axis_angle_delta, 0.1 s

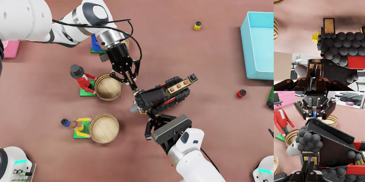R 188 -32 154, 73 46 -50, 53 -85 -1, 6. L 304 39 155, -76 -45 -47, 50 -86 2, 6. Camera -4 -1 896, 36 3 -93, 3 -100 -2

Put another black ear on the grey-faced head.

right position: 0.0 0.0 0.0; rotation: -0.12 -0.99 0.03 0.1; gripper: 0.0
left position: -0.3 -0.4 0.3; rotation: 0.96 -0.22 -0.18 2.1; gripper: 0.0
